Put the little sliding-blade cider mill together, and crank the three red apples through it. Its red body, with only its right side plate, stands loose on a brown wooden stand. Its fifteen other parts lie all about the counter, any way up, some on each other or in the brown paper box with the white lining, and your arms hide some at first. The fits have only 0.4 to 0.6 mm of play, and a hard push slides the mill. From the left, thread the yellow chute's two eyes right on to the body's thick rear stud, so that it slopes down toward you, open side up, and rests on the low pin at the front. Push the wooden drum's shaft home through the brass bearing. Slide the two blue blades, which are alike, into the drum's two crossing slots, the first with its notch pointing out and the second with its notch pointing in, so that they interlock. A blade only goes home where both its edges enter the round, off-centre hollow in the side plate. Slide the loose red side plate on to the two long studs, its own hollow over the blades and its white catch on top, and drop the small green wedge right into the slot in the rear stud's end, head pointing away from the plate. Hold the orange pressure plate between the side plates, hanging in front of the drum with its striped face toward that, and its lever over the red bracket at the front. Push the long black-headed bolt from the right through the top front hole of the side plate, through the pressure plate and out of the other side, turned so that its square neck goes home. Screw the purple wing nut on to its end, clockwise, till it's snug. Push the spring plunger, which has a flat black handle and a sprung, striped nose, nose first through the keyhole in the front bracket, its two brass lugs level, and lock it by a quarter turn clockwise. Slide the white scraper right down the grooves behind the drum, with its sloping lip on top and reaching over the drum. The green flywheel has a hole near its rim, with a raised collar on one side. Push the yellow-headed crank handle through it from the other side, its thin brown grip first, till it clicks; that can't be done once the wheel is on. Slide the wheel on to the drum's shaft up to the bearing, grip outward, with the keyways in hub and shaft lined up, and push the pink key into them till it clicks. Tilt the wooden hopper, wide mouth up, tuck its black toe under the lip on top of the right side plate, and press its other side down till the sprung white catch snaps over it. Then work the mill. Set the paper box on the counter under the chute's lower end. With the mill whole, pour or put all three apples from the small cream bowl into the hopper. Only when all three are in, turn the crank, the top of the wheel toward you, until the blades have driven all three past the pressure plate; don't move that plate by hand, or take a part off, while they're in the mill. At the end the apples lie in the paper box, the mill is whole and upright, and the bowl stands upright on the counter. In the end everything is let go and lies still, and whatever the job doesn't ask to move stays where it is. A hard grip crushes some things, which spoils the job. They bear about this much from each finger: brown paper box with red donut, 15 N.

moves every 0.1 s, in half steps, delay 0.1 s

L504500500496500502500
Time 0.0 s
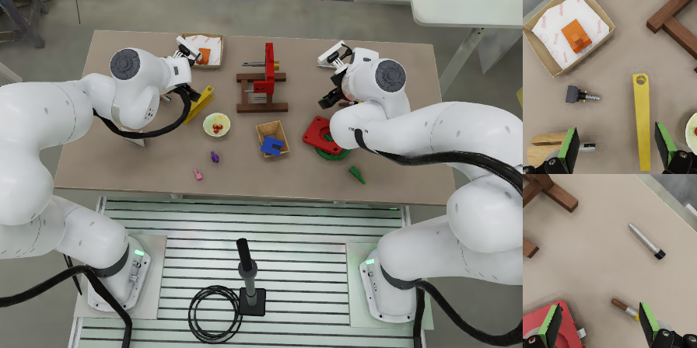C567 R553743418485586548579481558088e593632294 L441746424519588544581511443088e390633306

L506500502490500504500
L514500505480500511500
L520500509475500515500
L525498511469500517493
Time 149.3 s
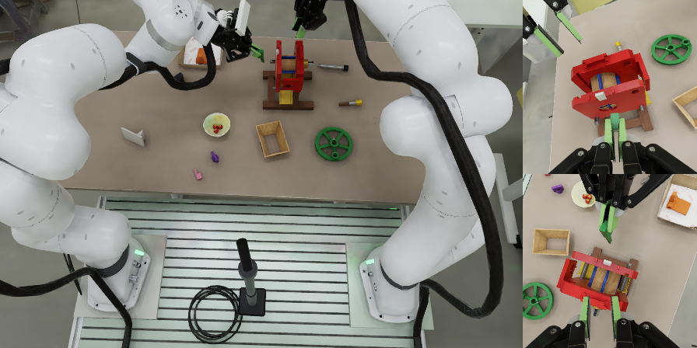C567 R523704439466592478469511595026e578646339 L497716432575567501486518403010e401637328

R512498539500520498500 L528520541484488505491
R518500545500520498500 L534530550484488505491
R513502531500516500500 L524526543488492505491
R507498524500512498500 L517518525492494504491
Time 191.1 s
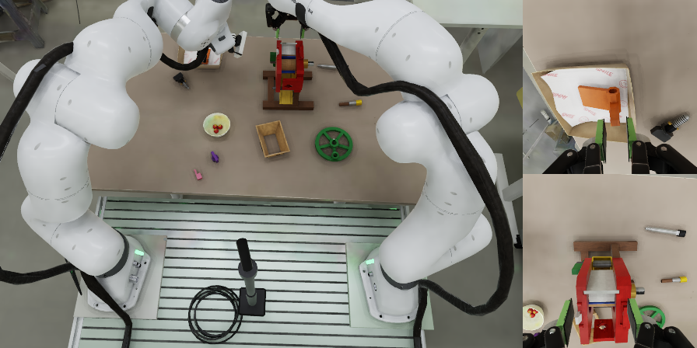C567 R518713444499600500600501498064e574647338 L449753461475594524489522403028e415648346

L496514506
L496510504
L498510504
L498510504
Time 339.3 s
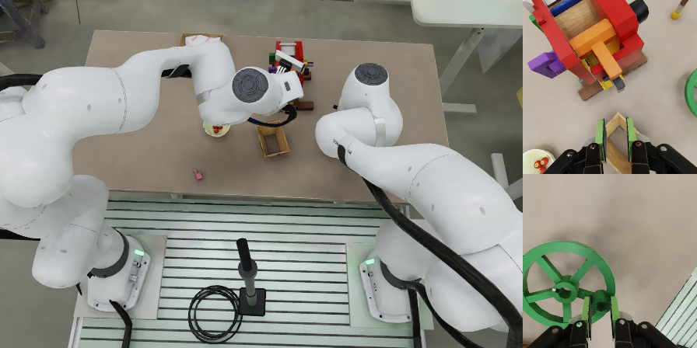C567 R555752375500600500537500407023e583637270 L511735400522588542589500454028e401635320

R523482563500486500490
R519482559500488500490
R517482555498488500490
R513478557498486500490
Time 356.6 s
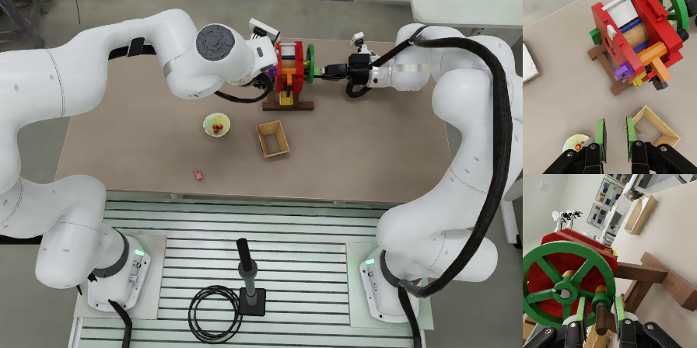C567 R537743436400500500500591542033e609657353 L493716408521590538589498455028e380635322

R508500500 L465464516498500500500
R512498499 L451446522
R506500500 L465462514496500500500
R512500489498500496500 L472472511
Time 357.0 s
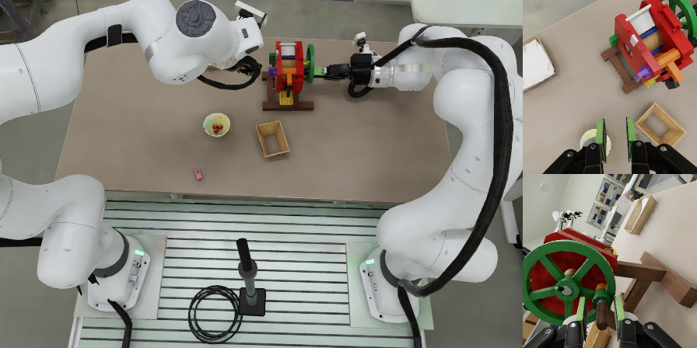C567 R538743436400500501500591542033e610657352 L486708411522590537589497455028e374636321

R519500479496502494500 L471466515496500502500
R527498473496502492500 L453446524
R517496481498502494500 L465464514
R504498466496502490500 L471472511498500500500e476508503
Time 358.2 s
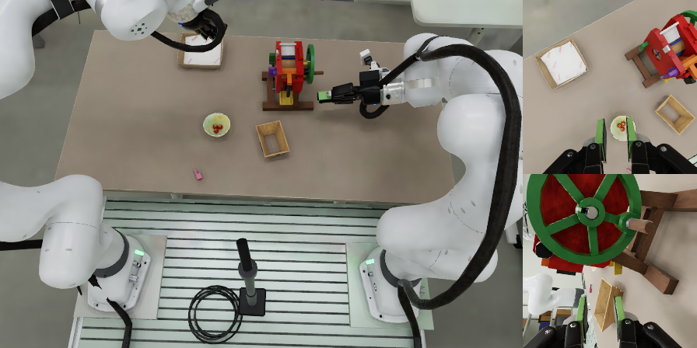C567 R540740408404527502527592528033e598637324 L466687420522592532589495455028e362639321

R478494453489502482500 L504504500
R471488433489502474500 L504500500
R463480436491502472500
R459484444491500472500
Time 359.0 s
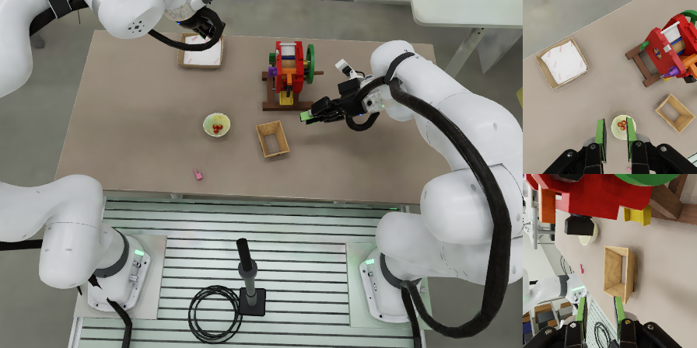C567 R525735388418557495555582516033e583633292 L467688420521592532589495455028e362639321

R442486465493498474500
R443488471493496476500
R439488475495496474500
R461490486497498484500
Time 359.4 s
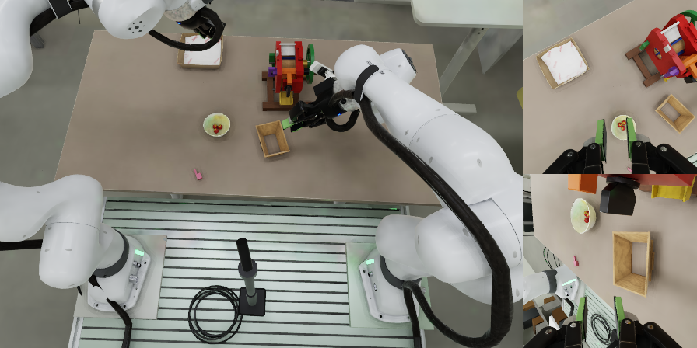C567 R514733381428569489567572515033e580634283 L467688420521592532589495455028e362639321

R461494486499498486500
R453498484497496482500
R429494479499494476500
R447492488499498484500
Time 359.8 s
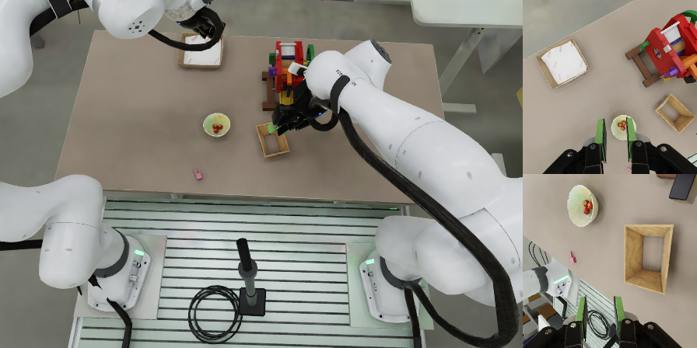C567 R502731377441579486577561517033e578635282 L467688420521592532589495455028e362639321

R458502492499498484500
R451508490499496482500
R425502483501494478500
R449500488501496484500
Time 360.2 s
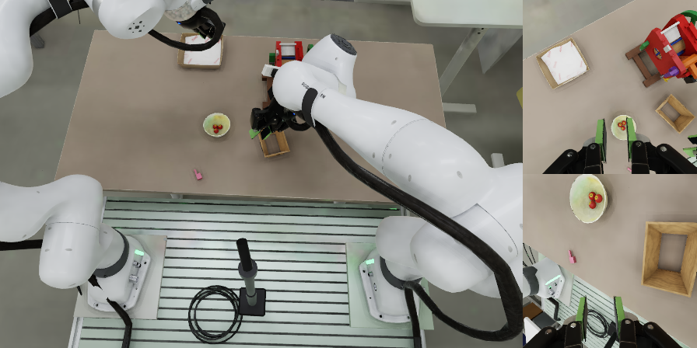C567 R490732373452586484584551520033e577635286 L467688420521592532589495455028e362639321

R458508494503496484500
R450514492503494482500
R429514483505494480500
R433516485505494480500
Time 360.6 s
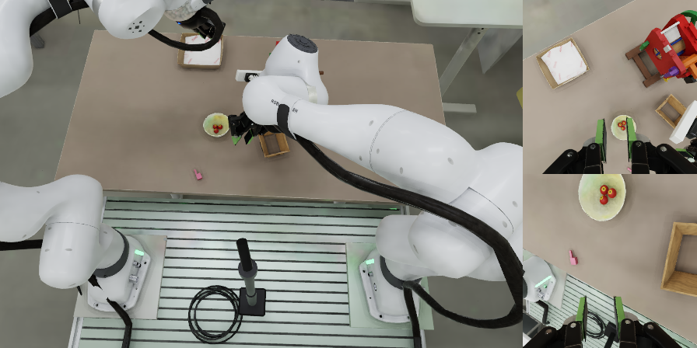C567 R481734371462591483588541524033e576634294 L467688420521592532589495455028e362639321

R443522489505494480500e510504596
R445524487505496482500
R451524486507496484500
R455528484509496484500
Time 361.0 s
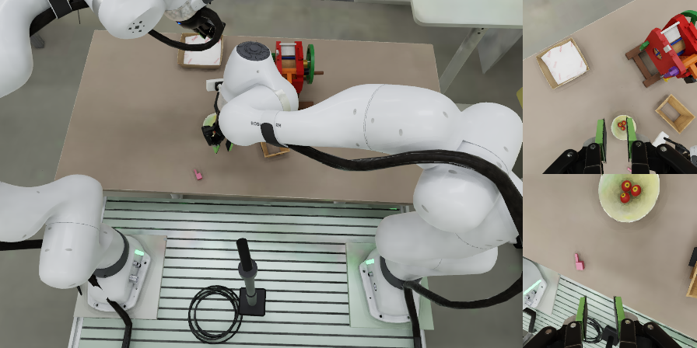C567 R469739367477596486592526530033e576636313 L467688420521592532589495455028e362639321

R451532478509496484500
R453542476509496484500
R461538480509496484500
R469530481509496486500
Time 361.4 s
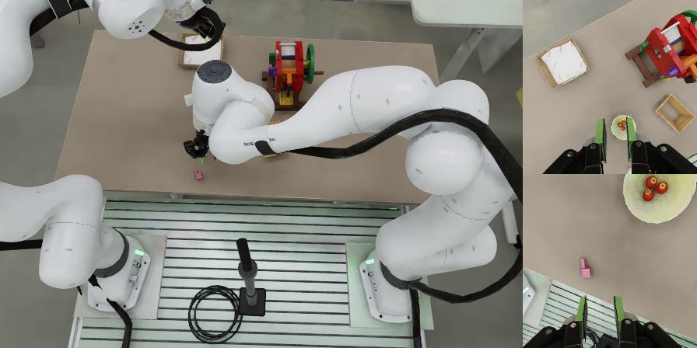C567 R460745363487599491593515535033e574641326 L467688420521592532589495455028e362639321

R475522485508498490500
R486514495504500494500
R490514494502500496500
R492514494502500494500
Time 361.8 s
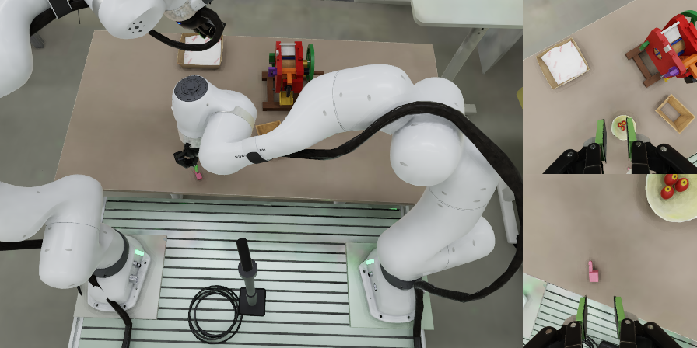C567 R456750360494600495593508537033e569645331 L467688420521592532589495455028e362639321

R487516489504498494500
R488512491504498496500
R492510494504500496500
R494512492
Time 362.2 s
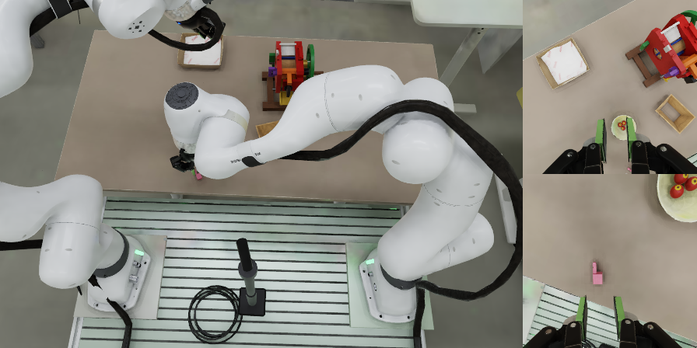C567 R454752359497600497592504538033e566647333 L467688420521592532589495455028e362639321

R490512490502500496500
R492508494
R496504498
hold
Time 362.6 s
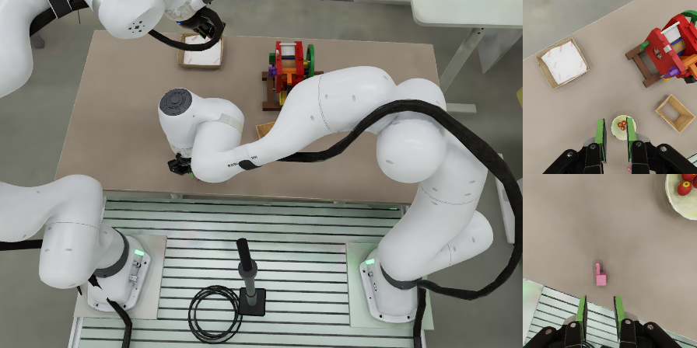C567 R453754357499600498592502538033e564648334 L467688420521592532589495455028e362639321

hold
hold
hold
hold
hold
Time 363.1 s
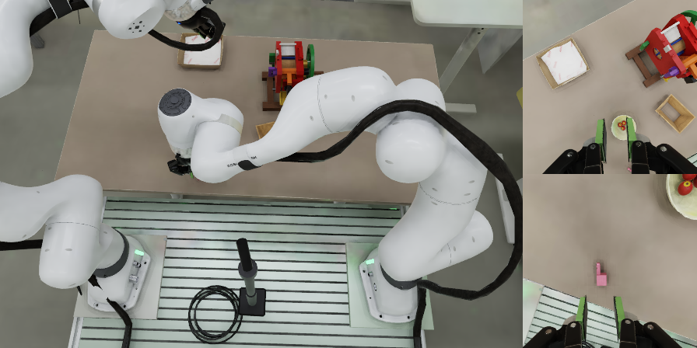C567 R453754357499600498592502538033e563649334 L467688420521592532589495455028e362639321

hold
R500510500
R500518498
R500532498502500500500
R498536498
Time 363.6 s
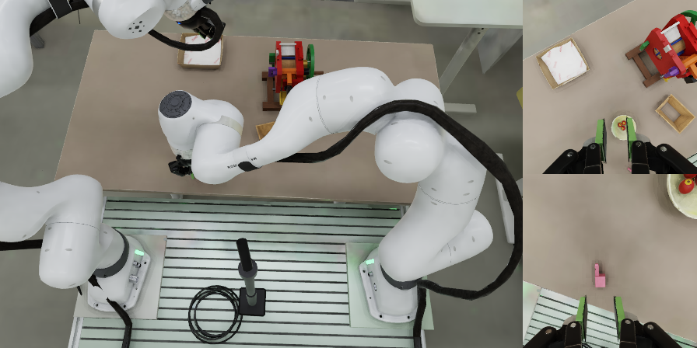C567 R453757357500600499592501538033e563649334 L467688420521592532589495455028e362639321

R496534498
R496522500
R498516502
R498516500
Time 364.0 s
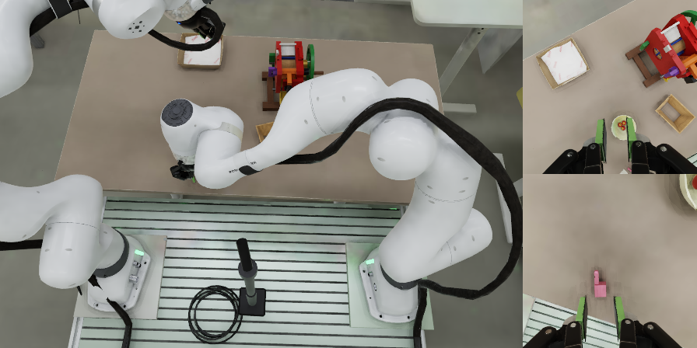C567 R453762357500600499592500538033e561651336 L467688420521592532589495455028e362639321

R498518498
R496518498
R496512500
R498510500
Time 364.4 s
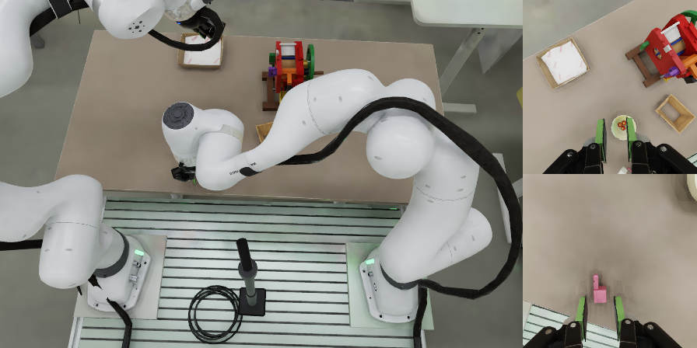C567 R453765357500600499592500538033e561652337 L467688420521592532589495455028e362639321

R498510500
R498508500
R496506500
hold
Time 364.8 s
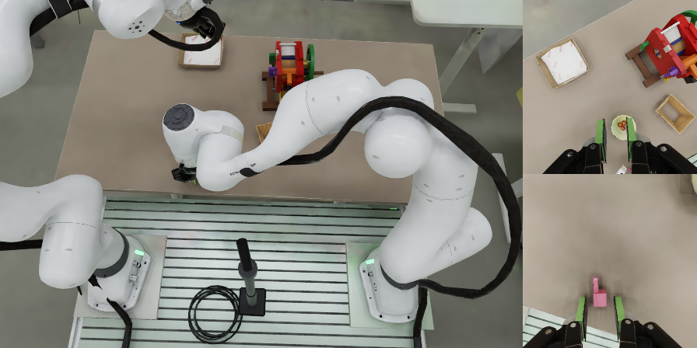C567 R453767357500600499592500538033e560652337 L467688420521592532589495455028e362639321

hold
hold
R498502500500500500467
R498500500500500500467
R500500500500500500470
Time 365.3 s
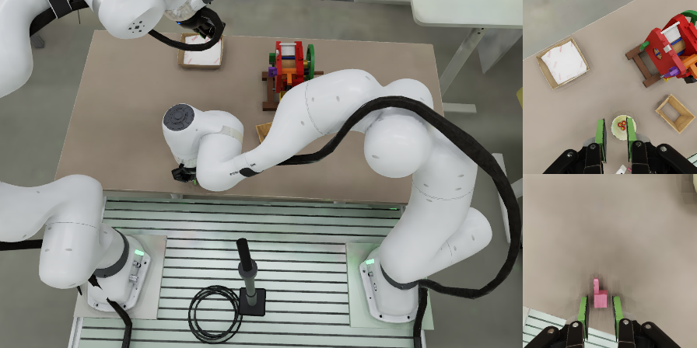C567 R453767357500600499592501538025e560652337 L467688420521592532589495455028e362639321

R500500500500500500481
R502500500500500500486
R500500498500500500486
R500500498500500500486
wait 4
R502494500
R502490500
R502468500
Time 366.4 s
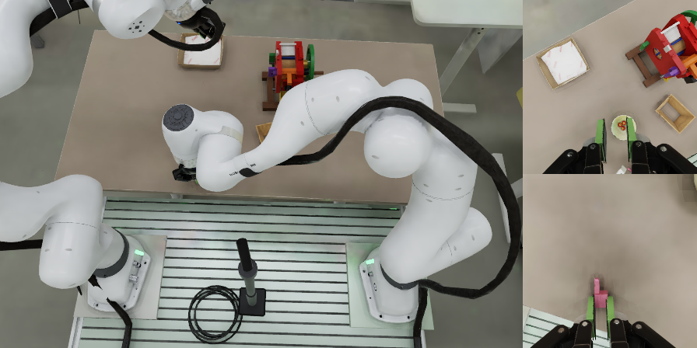C567 R452766357500600500592501538014e561652336 L467688420521592532589495455028e362639321

R502450500
R502444502
R502452500
R500476500
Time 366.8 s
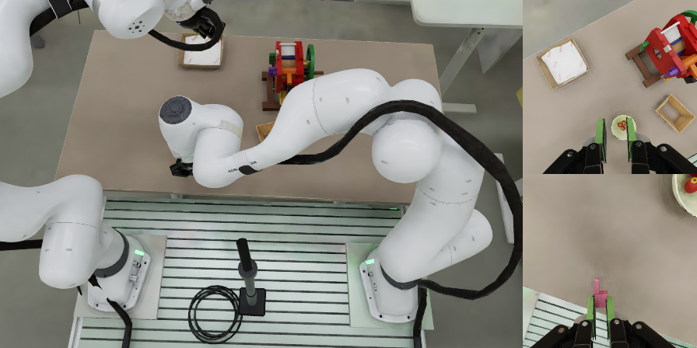C567 R452757357500600500593501538014e562649334 L467688420521592532589495455028e362639321

R500492500
hold
hold
hold
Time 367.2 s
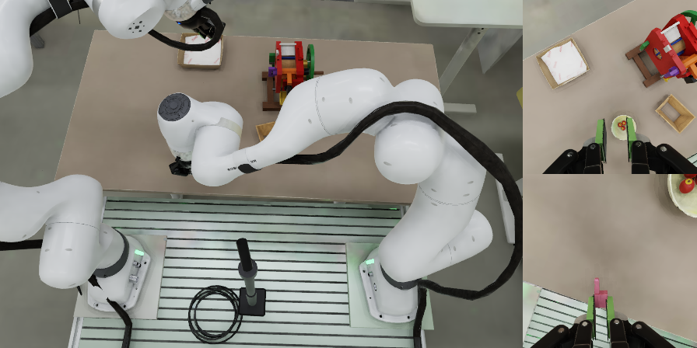C567 R453756357500600499593500538014e563648333 L467688420521592532589495455028e362639321

hold
R514496509504498498490
R529496515508496498490
R551492526516494497490
R561492529522492497490
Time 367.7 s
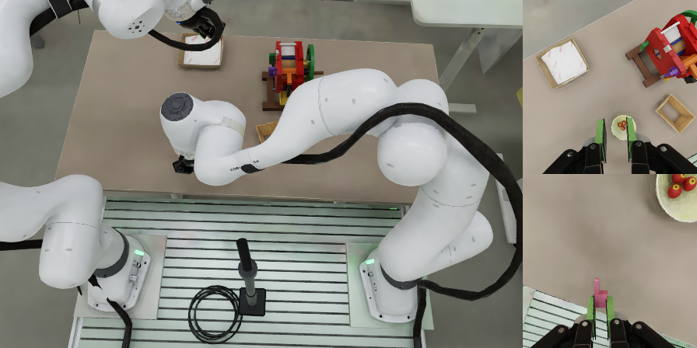C567 R456755359501600503592498540014e565646331 L467688420521592532589495455028e362639321

R566494531522490497490
R565494527520490495490
R567492529520492495490
R567490529522492495490
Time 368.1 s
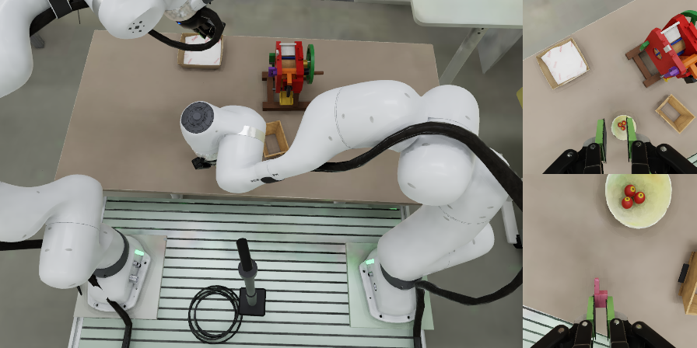C567 R470753365504598518589488545014e571640321 L467688420521592532589495455028e362639321

R543494516516494497490
R545496516514494495490
R553494524518492493490
R572490531524490493490
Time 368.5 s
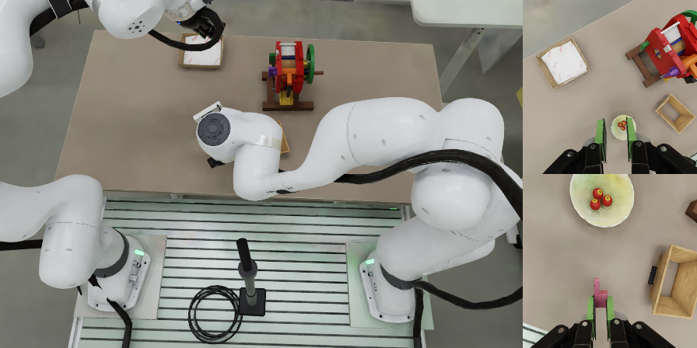C567 R480752370506595530586480547014e574636310 L467688420521592532589495455028e362639321

R547494514516494497490
R545494514514494495490
R555492525516492493490
R571488529524492491490
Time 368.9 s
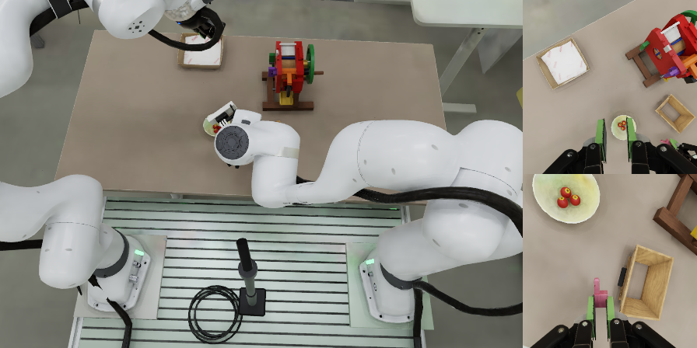C567 R491750374509591541582470549014e577634298 L467688420521592532589495455028e362639321

R545494514516494495490
R541492514514494495490
R553490526518492491490
R573488529524492489490
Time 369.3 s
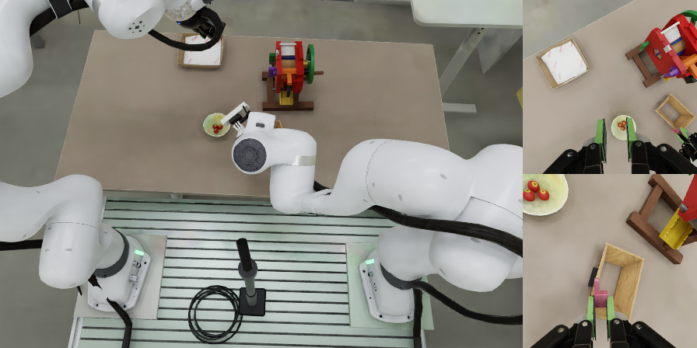C567 R502749378511584553577460549014e579634287 L467688420521592532589495455028e362639321

R567488523524492489490e513506445
R563486527524490489490e510508453
R559488527522492491490
R561490525522492489490
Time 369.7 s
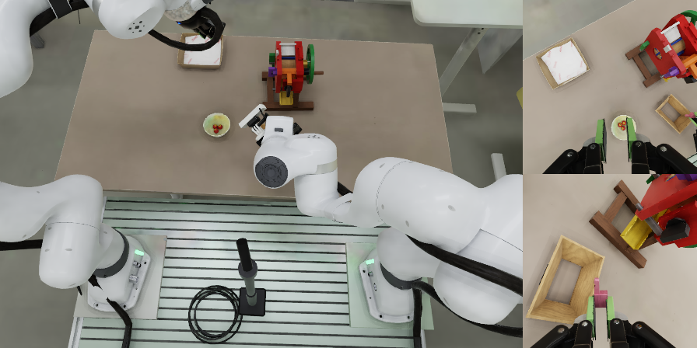C567 R516746384514574566570445546014e581636276 L467688420521592532589495455028e362639321

R562484531523490485490
R549486530522490489490
R549488530522490489490
R554486534523490485490
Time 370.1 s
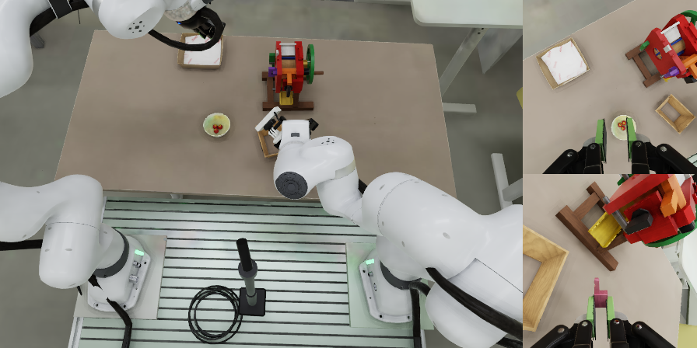C567 R528743389516561578561432541014e578639267 L467688420521592532589495455028e362639321

R545488528519492487490
R539490530517492487490
R542484538521490483490
R546484544523488483490
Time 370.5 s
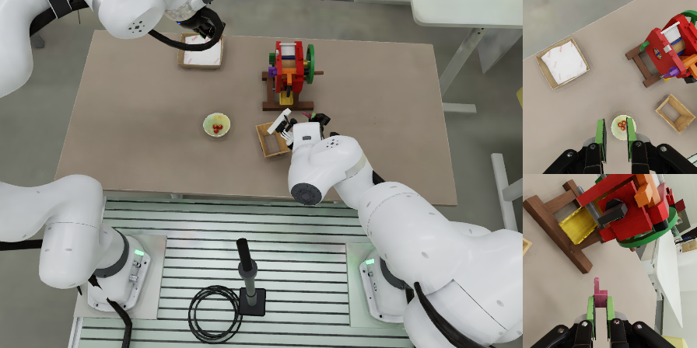C567 R538740396517547586550420534014e572643261 L467688420521592532589495455028e362639321

R538488540519488485490
R528484543521488485490
R528484549523488483490
R527486557523486481490
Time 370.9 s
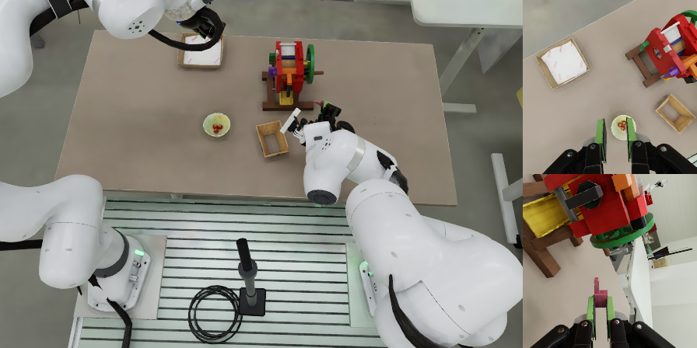C567 R547737406514529595535409522014e563646263 L467688420521592532589495455028e362639321

R527484565523486479490
R512490541513490487490
R508490542513490487490
R505482554519486481490
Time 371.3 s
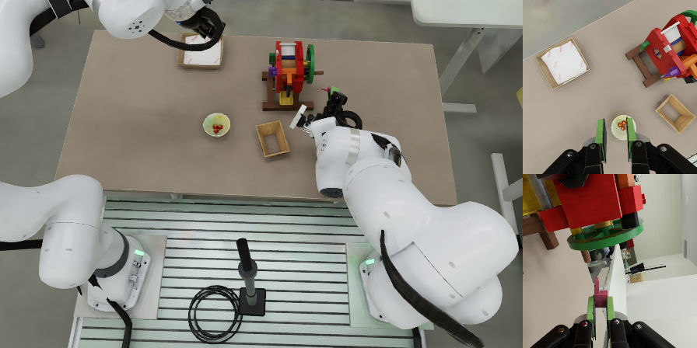C567 R551734415510517598523404514014e561642274 L467688420521592532589495455028e362639321

R510490550515490487490
R506496550509492488490
R492484546513488483490
R496488548515488485490
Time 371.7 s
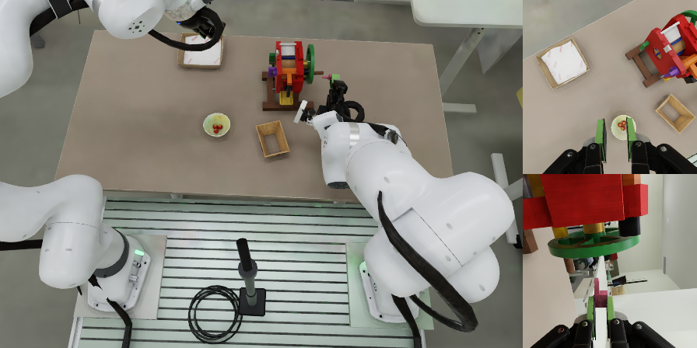C567 R551731426502503600509400503014e561640286 L467688420521592532589495455028e362639321

R504498536508494492490
R493496526506496494490
R483494519506494494490
R487496521506494494490
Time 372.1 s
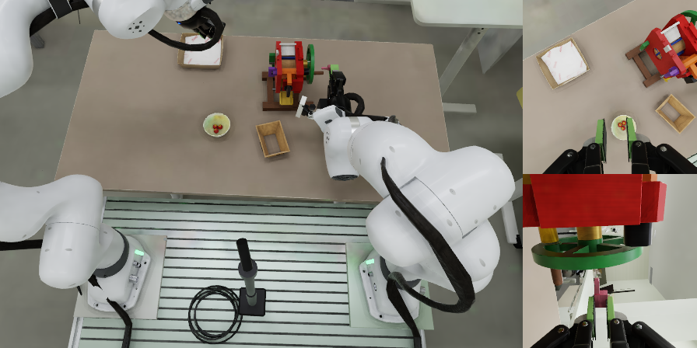C567 R551730432498498600503400498014e563638295 L467688420521592532589495455028e362639321

R495498520504496496490
R493496516504496496490
R492498508
R492498504
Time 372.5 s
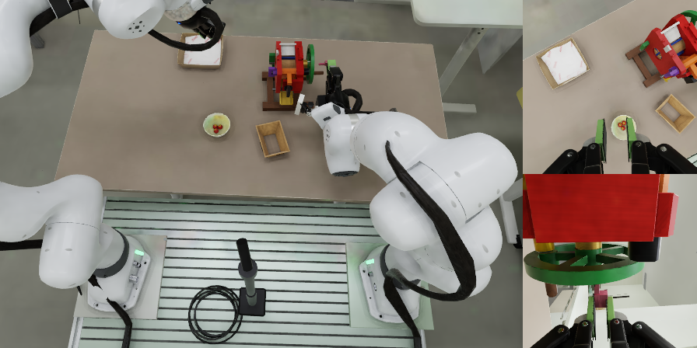C567 R550729435496496600500400496014e565638300 L467688420521592532589495455028e362639321

R486498503
R484498503
R490500502e490504502
Re490504500
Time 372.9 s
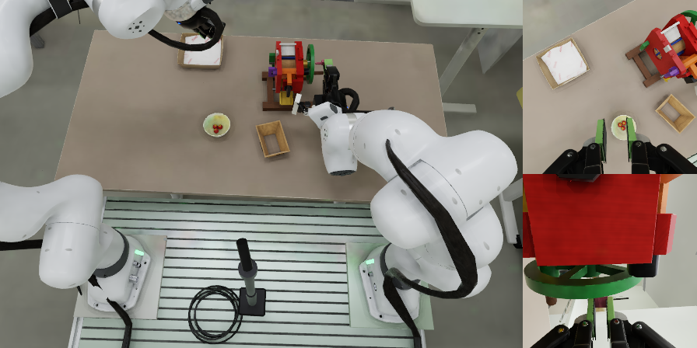C567 R547729436496496600500400496014e565638300 L467688420521592532589495455028e362639321

hold
hold
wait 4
R500500502502502500490
hold
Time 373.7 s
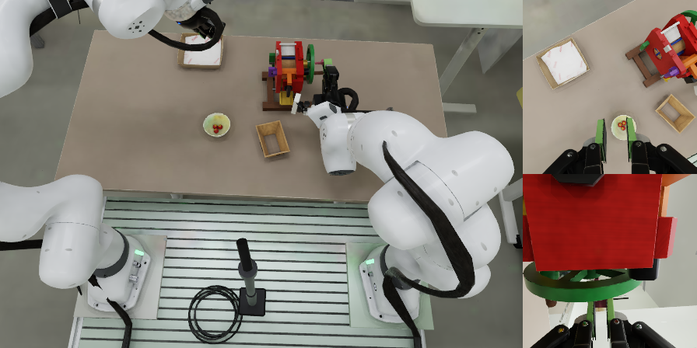C567 R547729436496496600500400496014e564638300 L467688420521592532589495455028e362639321

R496500500
R494502500
R490500500
R490500500e492504500
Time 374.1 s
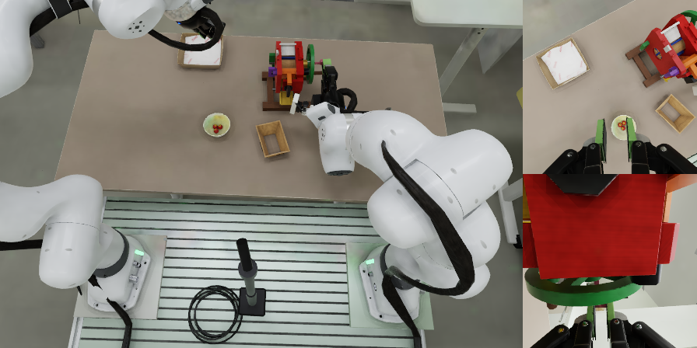C567 R546729436496495600500400495014e564638301 L467688420521592532589495455028e362639321

R490500500e492504498
R492500500
R492500500
hold
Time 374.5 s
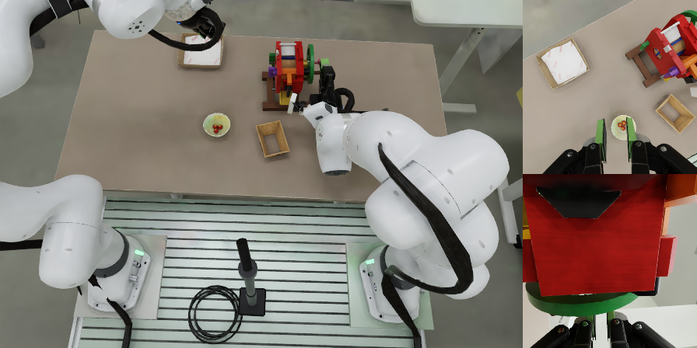C567 R545729436497495600500400495014e563638301 L467688420521592532589495455028e362639321

hold
hold
hold
hold
R500500500500502498490
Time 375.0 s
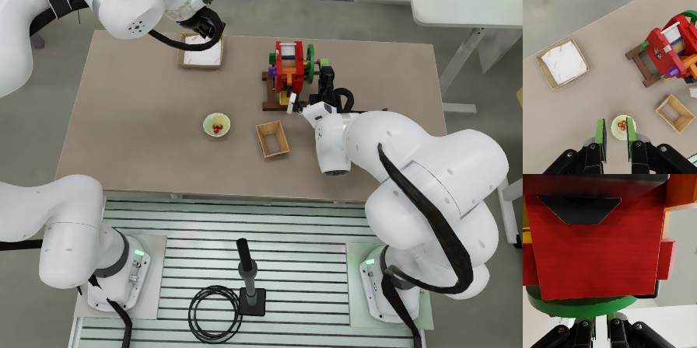C567 R544729436497495600500400495014e563638301 L467688420521592532589495455028e362639321

hold
R496500498
R492500500
R488500499
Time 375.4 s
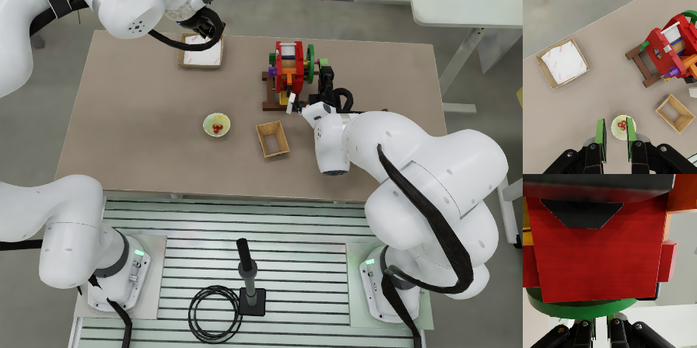C567 R544729436497495600499400495014e563639301 L467688420521592532589495455028e362639321

R486500499
R488500499
R486500501
R490500500
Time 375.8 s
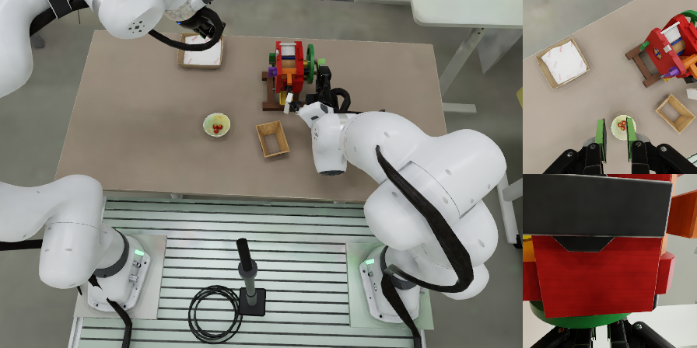C567 R542729436497495600499400495014e562639301 L467688420521592532589495455028e362639321

R496500500
hold
hold
R498500500500500500516
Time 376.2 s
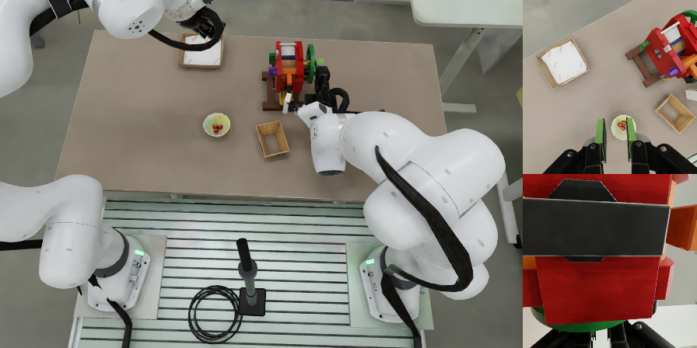C567 R542729436498495600499400495014e562639301 L467688420521592532589495455028e362639321

R498500500500500500516
R498500500500500500516
R502502500500500500507
hold
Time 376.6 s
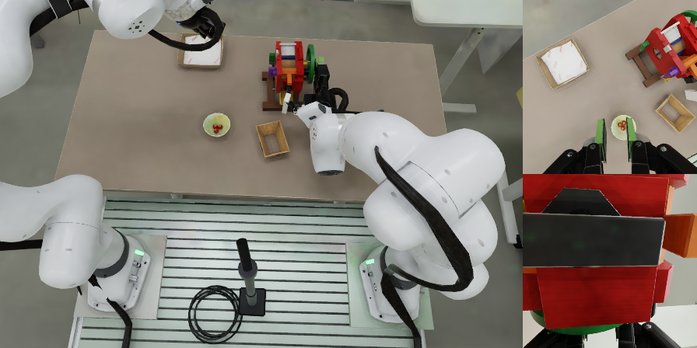C567 R541729436497495600499400495030e562639301 L467688420521592532589495455028e362639321

hold
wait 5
R500500494
R499500488
R506492468500504500500
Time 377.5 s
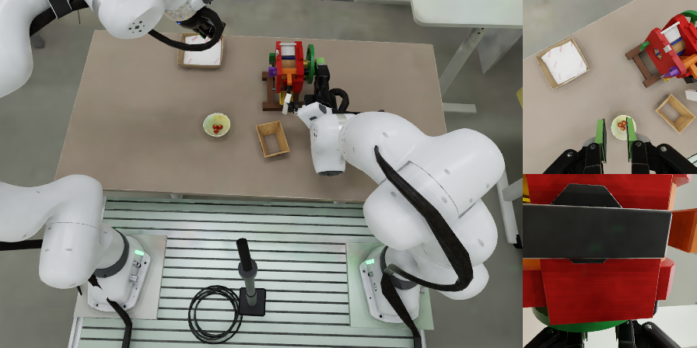C567 R541730435497495600499400495030e562639298 L467688420521592532589495455028e362639321

R516482455502508500500
R527462443500518498500
R537446442498526496500
R523446441490528496500
